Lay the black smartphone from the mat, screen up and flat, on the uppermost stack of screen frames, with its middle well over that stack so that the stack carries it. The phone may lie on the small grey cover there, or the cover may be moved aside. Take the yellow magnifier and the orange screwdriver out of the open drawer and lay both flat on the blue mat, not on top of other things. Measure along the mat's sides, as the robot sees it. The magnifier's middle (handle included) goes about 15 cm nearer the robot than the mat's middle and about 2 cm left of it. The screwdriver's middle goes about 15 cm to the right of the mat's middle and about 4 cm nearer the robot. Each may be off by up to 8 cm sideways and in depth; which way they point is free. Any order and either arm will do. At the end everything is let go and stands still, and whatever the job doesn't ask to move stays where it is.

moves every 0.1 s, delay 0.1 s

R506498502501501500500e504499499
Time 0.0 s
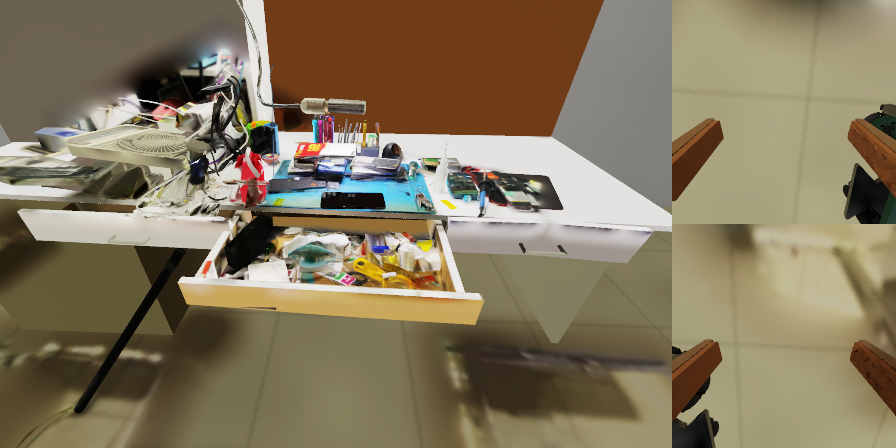C535 R603734228501599514600499500072e608621152 L393730216500599514600500501072e388614142

R524491508504503499500e515496497 L502501498
R546480517508506498500e528491494 L502501498
R566467526511508498500e542485492 L501501498
R580452536515509498500e552478492
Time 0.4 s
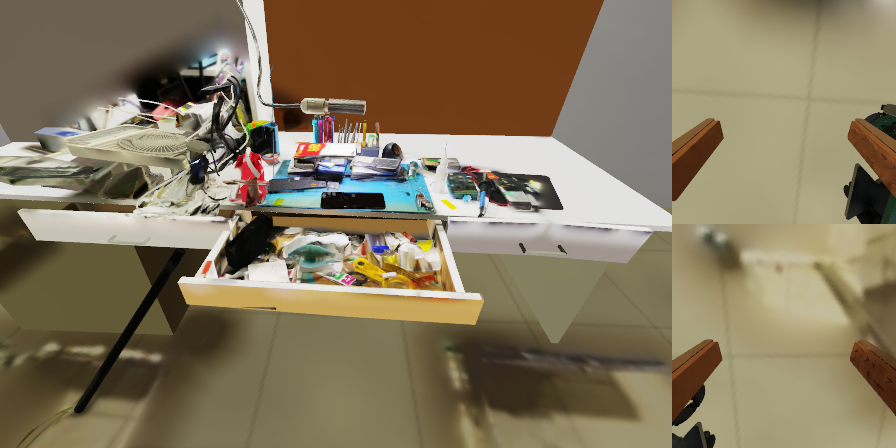C535 R615728233504597523600498493072e616618150 L393730216500599515600500501072e388614142

R586434546519508498500e560470492
R583415554521506499500e565462494
R573397561523503500500e567454499
R555382566524500501500e566447503
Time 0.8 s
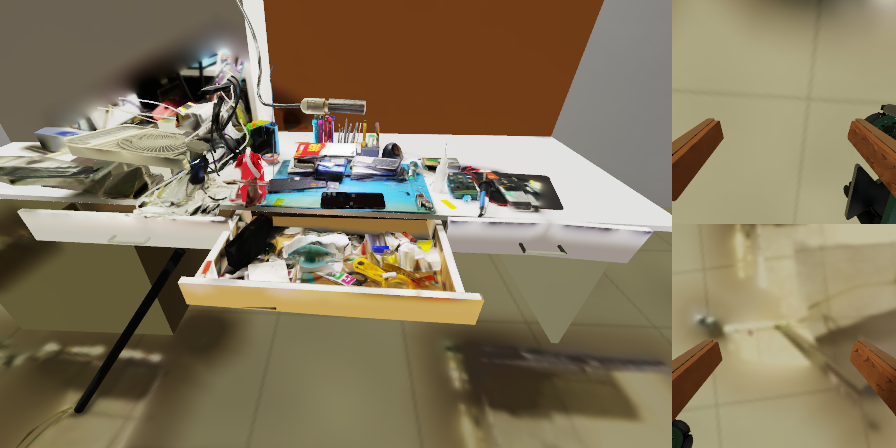C536 R649697254508587549598502480072e640605147 L393730216500599515600500501072e388614142

R532373567524496503500e562441509
R506370564523491505500e557437514
R481373556520488507500e550436519
R460382546517485508500e542438523
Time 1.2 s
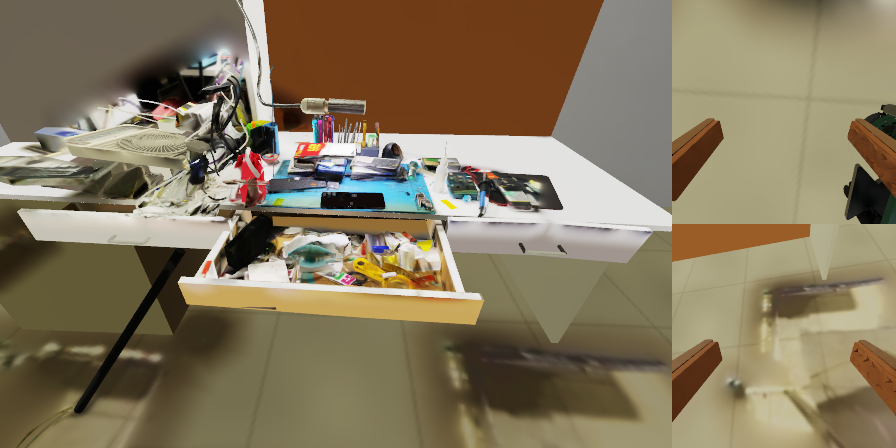C536 R659644282499564577598515489072e664581151 L393730216500599515600500501072e388614142

R447397534514484508500e533443524
R442415522510485508500e525449524
R445434512507486507500e518458522
R456454505504489505500e512469517
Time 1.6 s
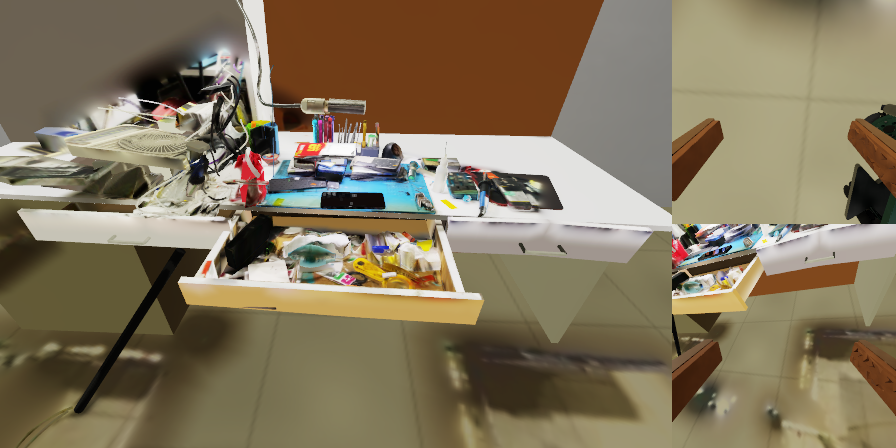C536 R639602295474546585595527514072e678560159 L393730216500599515600500501072e388614142

R473475501501493503500e507481511
R488491500500497501500e503492505
R497499500
R498501499
